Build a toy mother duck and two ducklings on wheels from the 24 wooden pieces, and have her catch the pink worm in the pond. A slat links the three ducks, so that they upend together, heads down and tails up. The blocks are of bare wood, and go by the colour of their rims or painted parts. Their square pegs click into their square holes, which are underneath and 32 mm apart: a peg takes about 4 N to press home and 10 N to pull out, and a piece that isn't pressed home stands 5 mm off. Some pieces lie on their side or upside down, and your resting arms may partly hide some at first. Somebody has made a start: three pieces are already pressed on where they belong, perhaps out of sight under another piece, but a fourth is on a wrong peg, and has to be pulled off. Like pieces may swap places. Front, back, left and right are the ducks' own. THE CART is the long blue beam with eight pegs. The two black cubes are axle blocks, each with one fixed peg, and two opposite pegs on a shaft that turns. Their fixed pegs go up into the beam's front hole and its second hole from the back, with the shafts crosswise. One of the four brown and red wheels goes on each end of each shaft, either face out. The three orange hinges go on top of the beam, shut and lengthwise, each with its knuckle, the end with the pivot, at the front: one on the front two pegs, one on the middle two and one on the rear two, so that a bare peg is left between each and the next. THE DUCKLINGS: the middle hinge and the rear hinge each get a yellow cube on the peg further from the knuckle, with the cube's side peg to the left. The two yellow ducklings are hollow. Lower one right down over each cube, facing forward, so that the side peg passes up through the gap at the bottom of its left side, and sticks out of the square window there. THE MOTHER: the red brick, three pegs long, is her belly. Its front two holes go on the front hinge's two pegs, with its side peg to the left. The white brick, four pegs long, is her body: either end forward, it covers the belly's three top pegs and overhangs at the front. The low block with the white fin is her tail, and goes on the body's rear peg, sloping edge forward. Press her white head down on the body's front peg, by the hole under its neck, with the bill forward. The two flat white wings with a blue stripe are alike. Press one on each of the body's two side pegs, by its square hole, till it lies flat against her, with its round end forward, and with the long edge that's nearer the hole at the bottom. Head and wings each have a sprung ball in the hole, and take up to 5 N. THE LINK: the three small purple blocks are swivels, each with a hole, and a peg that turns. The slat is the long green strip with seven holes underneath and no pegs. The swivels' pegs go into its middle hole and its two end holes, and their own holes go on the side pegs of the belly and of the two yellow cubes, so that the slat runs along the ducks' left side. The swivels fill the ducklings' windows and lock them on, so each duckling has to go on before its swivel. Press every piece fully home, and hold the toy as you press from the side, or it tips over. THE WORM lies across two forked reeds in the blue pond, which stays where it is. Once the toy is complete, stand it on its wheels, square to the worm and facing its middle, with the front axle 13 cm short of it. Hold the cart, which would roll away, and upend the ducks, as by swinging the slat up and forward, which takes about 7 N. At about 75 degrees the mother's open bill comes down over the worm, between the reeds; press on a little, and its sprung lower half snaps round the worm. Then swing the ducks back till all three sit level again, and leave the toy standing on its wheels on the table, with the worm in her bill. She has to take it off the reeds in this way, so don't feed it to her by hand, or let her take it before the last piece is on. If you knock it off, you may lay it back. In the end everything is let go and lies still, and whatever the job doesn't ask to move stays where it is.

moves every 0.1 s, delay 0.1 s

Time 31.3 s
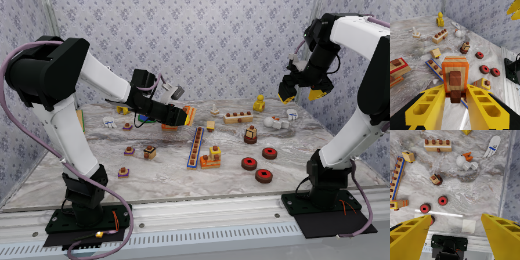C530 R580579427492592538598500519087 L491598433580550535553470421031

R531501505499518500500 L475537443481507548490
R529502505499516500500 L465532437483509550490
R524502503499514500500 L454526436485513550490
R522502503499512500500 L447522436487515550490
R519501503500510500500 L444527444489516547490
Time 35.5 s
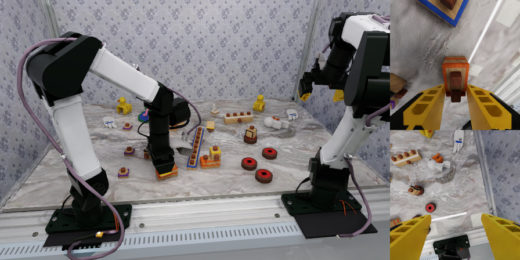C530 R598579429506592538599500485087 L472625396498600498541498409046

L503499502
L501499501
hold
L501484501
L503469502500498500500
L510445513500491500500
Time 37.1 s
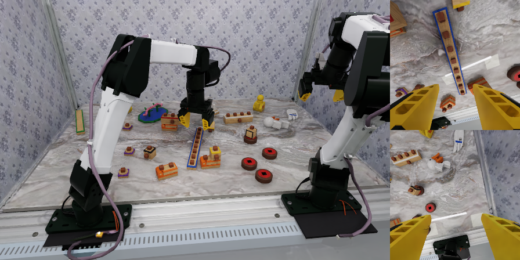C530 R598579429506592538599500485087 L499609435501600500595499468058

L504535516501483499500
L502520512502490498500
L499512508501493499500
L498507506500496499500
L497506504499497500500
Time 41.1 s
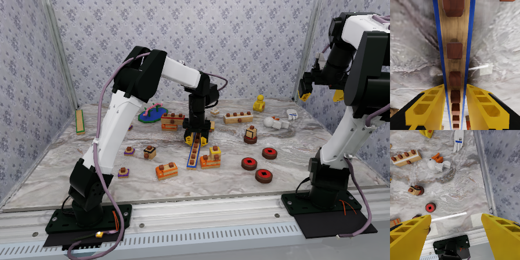C530 R598579429506592538599500485087 L499629440500600500599500487031

L500499499500500500470
L500499500500500500470
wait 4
R489503514501493502500 L500485500
R478506528503485504500 L500470500
R459512547505474506500 L492446505503495498490
R442515563508464509500 L484425511506489495490
R428516566511459511500 L471409515510482492490
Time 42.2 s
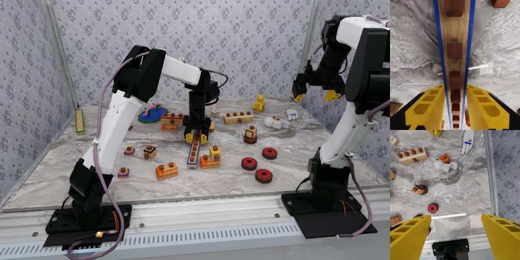C530 R592582435498593538600502499087 L499625440500600499599500488031

R421514565514458512500 L460396518514477489490
R415511557516458513500 L454393515517474488490
R410512550516458514500 L451398510517473487490
R406513540516458515500 L444411503515470488490
R403514532515458515500 L436423498513467489490
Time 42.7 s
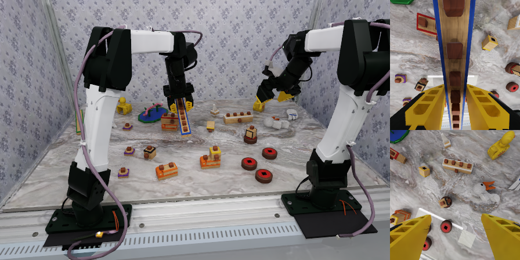C530 R563591453468587536587513548087 L484594446510598516598487517031

R401514522515458516500 L428453492507461491490
R401515513514458517500 L424481486501458493490
R401514503514458518500 L430517483492459497490
R401513496514458519500 L438538484488461499490
R402513486514459520500 L447549481486465500490
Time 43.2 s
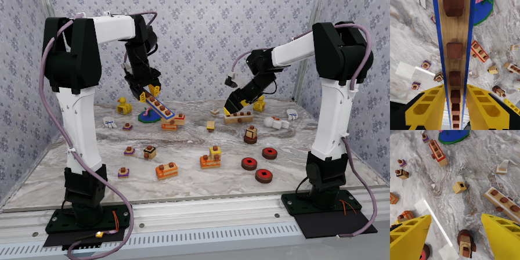C530 R532601457443579523555517582087 L457584444507597523579480558031

R404512479514459522500 L452552481487467501490
R408511470514460523500 L460547484490471501490
R411512463513460523500 L467544486492475501490
R420512456511462523500 L479539493496483501490
R427513452510463523500 L488535499500490501490
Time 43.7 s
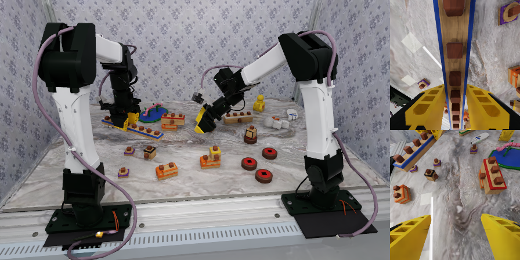C530 R499612446424565498508513599087 L438607433500600500548500587031

R442507459508469521500 L495519505503495501490
R453504465507474519500 L497507509504497501490
R468497480505483515500 L497499510504498501490
R479493491504489512500 L497498507503499501490
R485491497502493510500 L497498504
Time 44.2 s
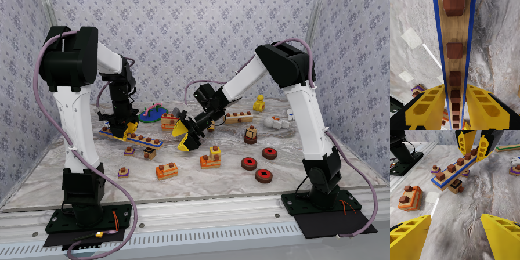C530 R481620431419554475474506596087 L436616431500600498541502591031

R488493498501494508500 L497497503
R489495497501494507500 L497497502
R490496497500495506500 L497497502
R491497497500495505500 L497497502
R494499497500497503500 L497497502
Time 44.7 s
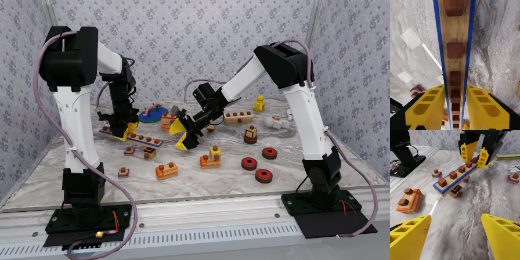C530 R478618431417549473470501595087 L436616432500600499541501591031

R496499497 L497497502
R498500497 L498497502
L499498502
L500498502
R501502501 L500498502
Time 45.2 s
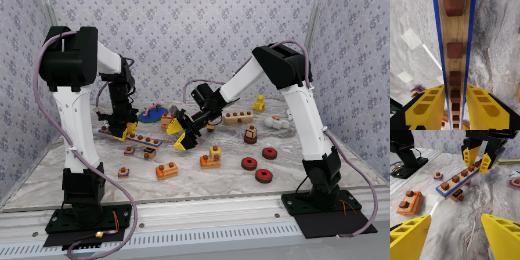C530 R477617430417547471467500594087 L435616432499600499540501591031

R501502501 L501498502
R501502501 L501498502
R501502501 L500498501
R501501501
R501501501
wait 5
L502502500
L504504501
L504504501
L504504500
L503504499
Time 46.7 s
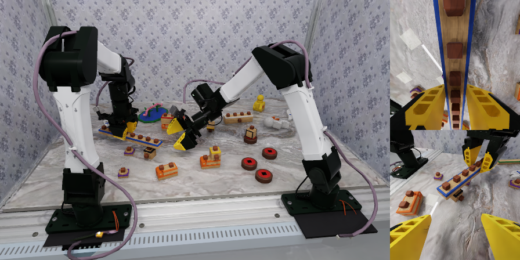C530 R477617430417547471467500594087 L435616433499600500540500591031

L503504499
L502504499
L502504499
L502504498
L502504498
L502504497
L502504497
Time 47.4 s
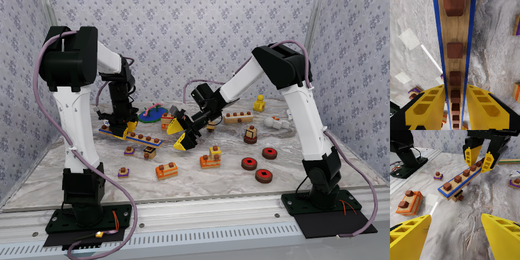C530 R477617430417547471467500595087 L435616434499600501540499592031

L501504497
L500504496
L500504497
L500503498
hold
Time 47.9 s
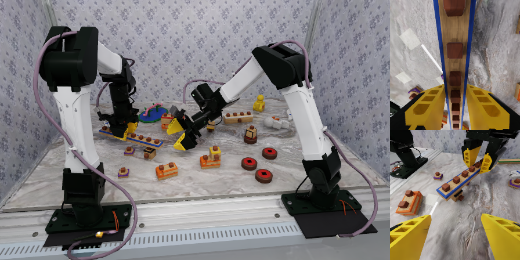C530 R477617430417547471467500595087 L436617433499600500540500592031

hold
L500502499500500499490
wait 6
L500502500499501499490
L501505499498501499490
L501508498497501499490
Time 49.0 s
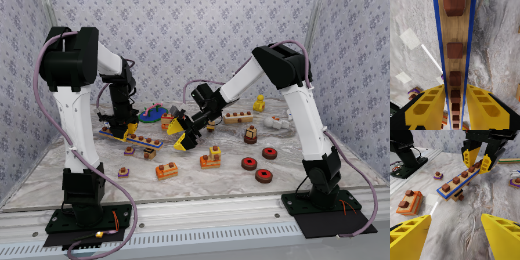C530 R477617430417547471467501595087 L436617433499600500540500592031

L501507499497501499490
L501504499
hold
hold
hold
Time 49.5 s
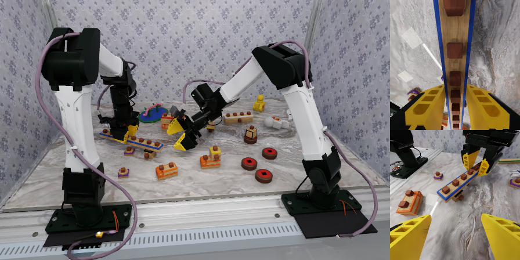C530 R477617430417547471467501595087 L436619432500600498540502592031

L499503500500501500490
L497506500500501501490
L496508499501501502490
L494509499501501503490
L493510499501500504490
L491511499501500505490
L491508499501500505490
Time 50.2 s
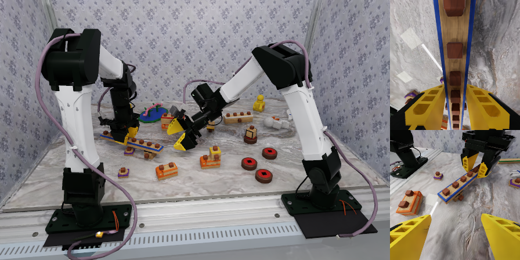C530 R477617430417547471467501595087 L436621432500600499540501591031

L491508498500500505490
L491507498500500505490
L492507498500501505490
L492507498500501505490
L492506498500500505490
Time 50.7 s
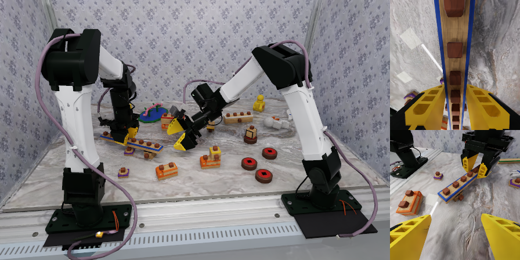C530 R477617430417547471467501595087 L436621432500600499540501591031

L492506498500500505490
L492506498500500505490
L492506498500500505490
L496503499500500502490
L500500500500500499490
L500493500
L501487500501501500490
L501481499501501501490
L501475499
L500475500
L500478501
L500481500
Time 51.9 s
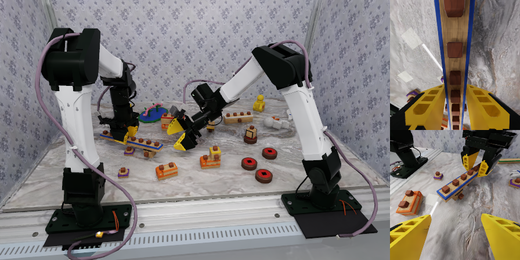C530 R477617430417547471467501595087 L436620432500600498541502591031

L499483500
L499483501
L500482501503500501490
L500484501503500501490
L499489501
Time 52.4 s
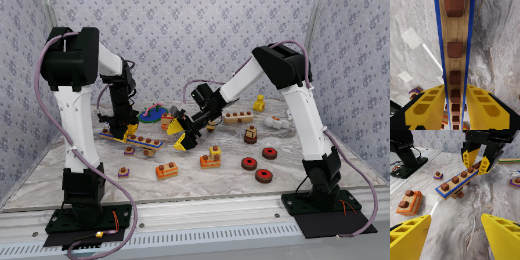C530 R477617430417547471467501595087 L436617432500600499541501591031

L499496500
hold
hold
hold
hold
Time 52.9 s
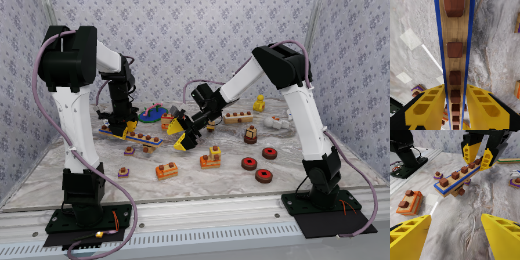C530 R477617430417547471467501595087 L436615432499600500541500591031

hold
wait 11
R502500502497504496500
R503501503494508492500
R506501506490513487500
R507499508488518483500
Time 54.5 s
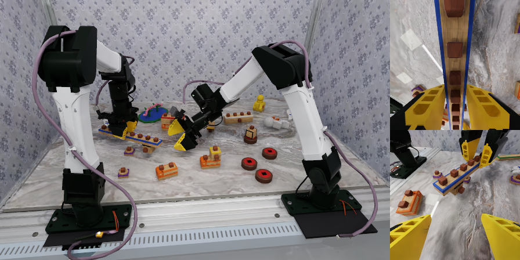C530 R477619430418550472471505595087 L436615432499600500541501591031

R510495511486524480500
R513491512485529477500
R518485511485533475500
R521479512486536475500
R525477512487539475500
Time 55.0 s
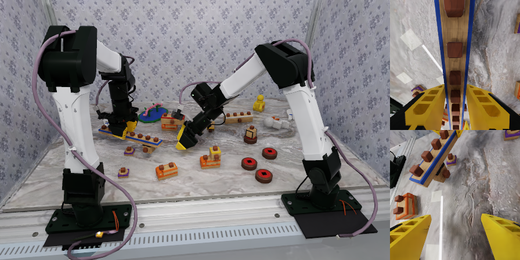C530 R482623433427566482500526596087 L436615432499600500541500591031

R530480511488541475500
R536483509489543475482
R540485507491544475482
R543485507494546476481
R544484508497547477489
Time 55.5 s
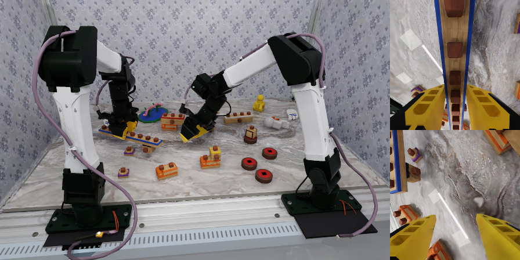C530 R494620436450587501557532576067 L436615432499600500541500591031

R547484508500548479494
R550485509503549479500
R553485509507549481500
R556488507509549481500
R558490505513549481500
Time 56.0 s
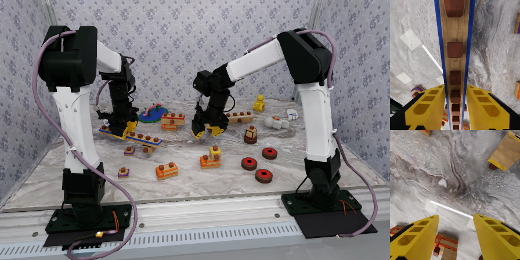C530 R509618438479596518594514532059 L436615432499600500541500591031

R562494503515549481500
R563494503519548482500
R564492504522547483500
R562486505527545485500
R560481505531543486500
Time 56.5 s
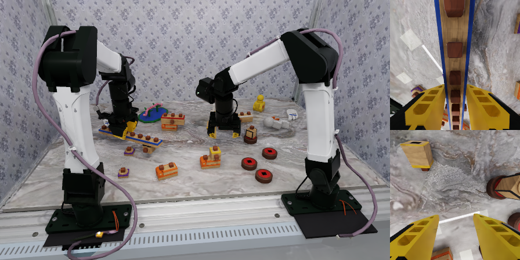C530 R525620439511594532598495483059 L436615432499600500541500591031

R554479504531537488500
R549477504531532490500
R543482507527524492500
R538486509522518493500
R528487509517511494500
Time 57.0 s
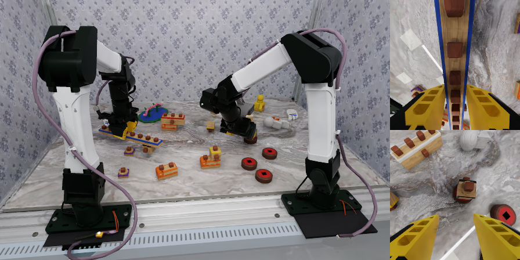C530 R541619441538580546581494442059 L436615432499600500541500591031

R518486509514507496500
R513486508511504497500
R511487505509503497500
R512488504508503497500
R512488503507502497500
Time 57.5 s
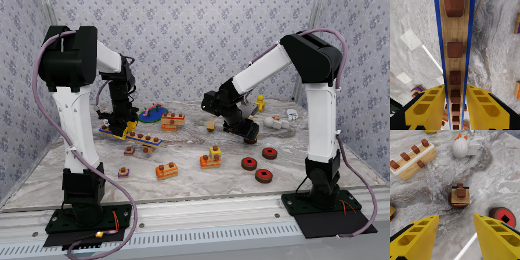C530 R544619442544575550577498436059 L436615432499600500541500591031

R510489503506502497500
R506490503505501498500
R503494502503501499500
R502498501
hold
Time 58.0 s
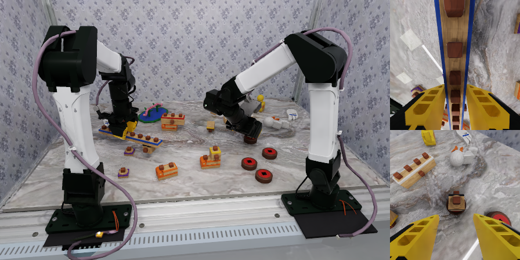C530 R547616443546571554575500434059 L436615432499600500541500591031

hold
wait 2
R503506503
R506510507
R508514510
R507516512499498499500
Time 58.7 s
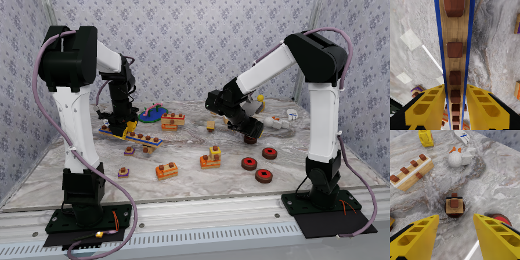C530 R549617444547570553574501433059 L436615432499600500541500591031

R504516511499497499500
R501515510499496499500
R499513507498496499500
R497511505498497498500
R497510503497497498500
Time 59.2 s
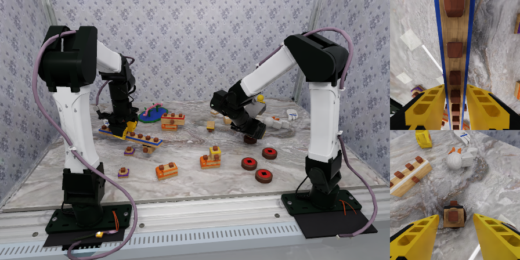C530 R552620447547570554574503433059 L436615432499600500541500591031

R497510501497497498500
R497510501497497498500
R498510500497498498500
R499509500497498498500
R499507499497499498500
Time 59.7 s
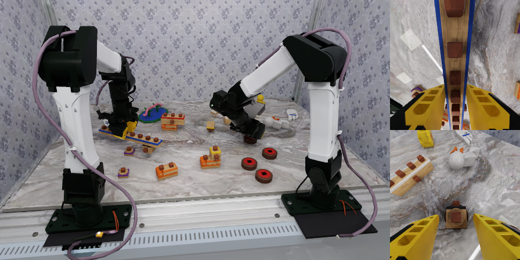C530 R551621448546570555575502434059 L436615432499600500541500591031

R499503500
R499501500
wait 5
R498499500
hold
R499500500500500501460
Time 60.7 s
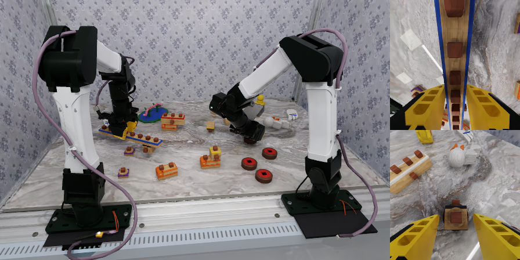C530 R552622448547570554576499434059 L436615432499600500541500591031

R499500499500500501460
R500500499500500500461
R500500499500500500470
R500500499500500500469
R500500499500500500469
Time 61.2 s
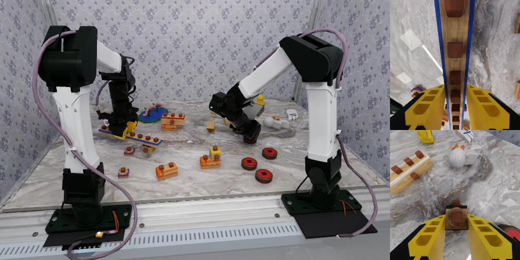C530 R551622448547570554576500434031 L436615432499600500541501591031

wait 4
R500487499498499500490 L500492500
R500473499496498499490 L500485500
R498470498487490496490 L500473498
R496470498480482494490 L500462496502500500490
R498478494472474493490 L499449490505500500490
R499485490467469492490 L498438481508500500490
